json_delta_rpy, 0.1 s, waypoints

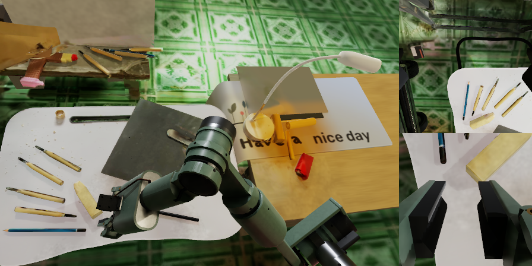R 405 -12 76, 12 46 -88, 97 -23 1, 23. L 406 422 327, 1 -1 -100, 100 -1 1, 75. Camera 251 -90 703, 47 -22 -86, -16 -97 16

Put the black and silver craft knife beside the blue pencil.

{"right": {"position": {"x": 0.7, "y": -121.7, "z": 0.0}, "rotation": {"roll": 0.0, "pitch": 0.4, "yaw": -0.2}, "grip": 0.32}}
